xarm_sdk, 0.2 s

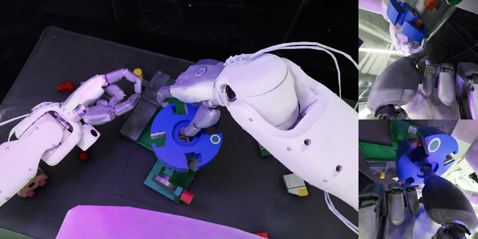R 427 61 232, -17 19 -97, -74 -67 0, 51, tips -50 -64 202, -48 -126 203, -21 -75 99, -2 -79 92, 15 -87 82. L 456 151 245, 17 -99 -4, 98 16 10, 0, tips -37 93 188, -38 99 190, -20 75 102, 0 77 96, 19 83 84. Camera 187 3 796, 38 9 -92, 24 -97 0
right.set_servo_cartesian([426.7, 61.2, 232.3, 179.9, 14.8, -48.0])
right.set_gripper_position(456)
right.move_thumb(-49.5, -63.7, 201.8)
right.move_index(-48.2, -125.8, 202.7)
right.move_middle(-21.0, -75.3, 98.9)
right.move_ring(-2.2, -78.8, 92.5)
right.move_little(14.8, -87.0, 81.6)
left.set_servo_cartesian([456.4, 151.5, 244.9, 112.1, 83.9, 31.6])
left.set_gripper_position(0)
left.move_thumb(-36.9, 93.3, 188.2)
left.move_index(-38.3, 98.5, 189.6)
left.move_middle(-19.7, 74.7, 102.0)
left.move_ring(0.4, 76.6, 95.6)
left.move_little(18.7, 83.1, 84.4)

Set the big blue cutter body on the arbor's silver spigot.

right.set_servo_cartesian([427.7, 64.4, 232.3, 180.1, 14.9, -48.0])
right.set_gripper_position(52)
right.move_thumb(-49.6, -63.4, 201.9)
right.move_index(-48.1, -125.5, 202.7)
right.move_little(14.7, -87.1, 81.6)
left.set_servo_cartesian([456.5, 151.5, 244.7, 112.5, 84.0, 32.0])
left.move_index(-38.2, 98.4, 189.5)
left.move_middle(-19.8, 74.8, 101.9)
left.move_ring(0.3, 76.7, 95.5)
